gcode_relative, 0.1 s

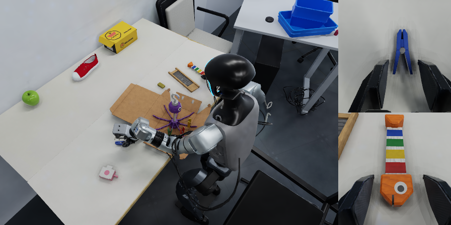R 294 -365 19, 85 -13 -50, -15 -99 1, 59. L 338 237 20, 43 31 -85, 59 -81 0, 37. Camera -145 516 958, 37 -46 -81, -78 -63 0

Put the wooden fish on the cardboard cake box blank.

T1 G91 G1 X0.4 Y0.3 Z-0.8 A0.0 B0.0 C0.0 S58.3
T2 G91 G1 X0.6 Y-1.3 Z-1.3 A-0.1 B0.0 C-0.1 S36.0
